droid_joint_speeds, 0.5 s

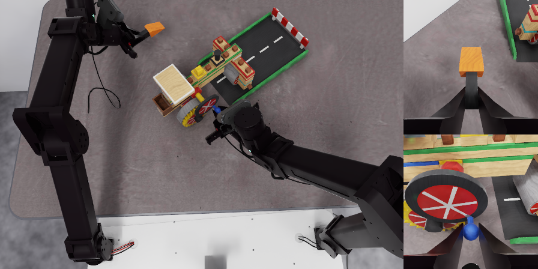R joints 40 99 43 24 6 3, 360 -29 72, 71 46 -53, 54 -84 0, 19. L joints -1 141 132 -45 39 44, 593 192 113, 43 -64 -63, -83 -56 0, 14. Camera 76 32 765, 30 -1 -95, -5 -100 0

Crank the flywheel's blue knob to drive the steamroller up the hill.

[-0.13, -0.23, 0.17, -0.40, -0.11, -0.07, 1.00, 0.00, 0.00, 0.00, 0.00, 0.00, 0.00, 1.00]
